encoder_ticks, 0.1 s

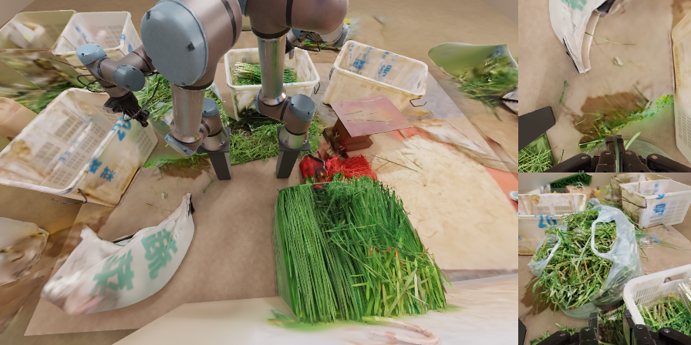R joints 61 -104 133 -99 -45 63, 390 -62 586, 13 73 -67, 98 -17 0, 29. L joints 151 -113 142 -119 -89 79, 17 516 516, 0 0 -100, 31 95 0, 5. Camera -593 19 1147, 47 -4 -88, -4 -100 3
2740,862,3565,919,1533,2767,29,3766,759,3662,698,1030,2950,5

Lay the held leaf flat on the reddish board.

2930,909,3583,656,1577,3043,31,3565,805,3581,733,1030,2924,0
